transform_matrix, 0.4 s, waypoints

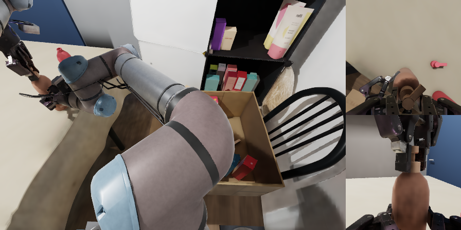R 504 499 95, 37 91 -17, 93 -38 0, 56. L 507 499 179, -3 1 -100, 92 40 -2, 35. Camera 72 -12 559, 57 3 -82, 2 -100 -2
right matrix: 0.069 0.925 0.373 0.504 0.159 -0.379 0.912 0.499 0.985 -0.004 -0.173 0.095; gripper: 0.056
left matrix: -0.396 0.918 -0.030 0.507 0.918 0.396 0.010 0.499 0.021 -0.024 -0.999 0.179; gripper: 0.035

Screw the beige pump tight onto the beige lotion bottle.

right matrix: 0.069 0.925 0.373 0.504 0.159 -0.379 0.912 0.499 0.985 -0.003 -0.173 0.096; gripper: 0.016
left matrix: -0.008 0.999 -0.035 0.507 1.000 0.008 0.017 0.499 0.018 -0.035 -0.999 0.179; gripper: 0.000
